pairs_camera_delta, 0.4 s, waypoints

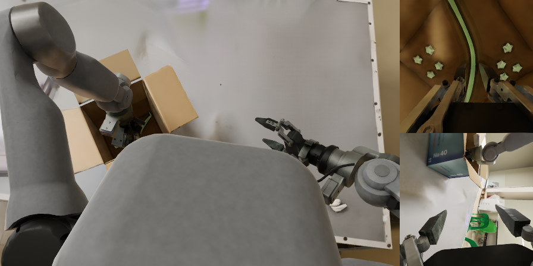R 156 -7 844, -71 -37 60, -33 -57 -75, 88. L -231 29 1159, 2 46 89, -96 -24 15, 25. Camera 1116, 0 -36 -93

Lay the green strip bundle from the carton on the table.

R: position x=+0 y=+0 z=+0 rotation rx=+0.1 ry=+0.0 rz=+0.0 | L: position x=+0 y=+2 z=+5 rotation rx=+0.0 ry=+0.2 rz=+0.1 grip=-1
